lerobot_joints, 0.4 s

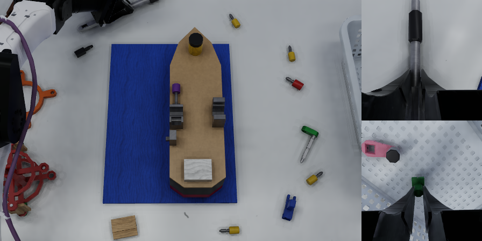R joints -15 94 56 -23 12 23, 338 -414 43, 40 -31 -86, -65 -76 -3, 12. L joints -7 149 117 -9 46 34, 605 122 20, 44 -78 -45, -88 -48 -2, 14. Camera 4 4 860, 37 0 -93, 2 -100 1
{"right_j1.pos": -14.6, "right_j2.pos": 93.7, "right_j3.pos": 55.6, "right_j4.pos": -23.5, "right_j5.pos": 11.5, "right_j6.pos": 23.4, "right_grip.pos": 15, "left_j1.pos": -6.7, "left_j2.pos": 148.6, "left_j3.pos": 116.8, "left_j4.pos": -8.7, "left_j5.pos": 46.3, "left_j6.pos": 33.6, "left_grip.pos": 17}

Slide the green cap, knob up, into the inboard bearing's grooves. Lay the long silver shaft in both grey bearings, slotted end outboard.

{"right_j1.pos": -12.2, "right_j2.pos": 87.7, "right_j3.pos": 66.3, "right_j4.pos": -39.4, "right_j5.pos": 8.3, "right_j6.pos": 21.7, "right_grip.pos": 0, "left_j1.pos": -7.2, "left_j2.pos": 142.8, "left_j3.pos": 120.7, "left_j4.pos": -21.6, "left_j5.pos": 47.0, "left_j6.pos": 34.1, "left_grip.pos": 0}
